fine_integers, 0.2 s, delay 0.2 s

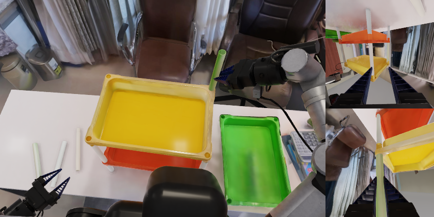R 543 -148 492, 31 64 -70, -90 44 0, 21. L 213 429 229, 80 -58 -18, 59 81 0, 51. Camera 7 2 1204, 48 5 -87, 8 -100 -1
54345,-14776,49181,-12810,20525,5359,2066,21278,42881,22919,5487,16841,-4566,5075

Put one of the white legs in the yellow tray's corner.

54361,-14774,49239,-12800,20523,5354,5192,23846,44465,22231,5068,18865,-4123,4624
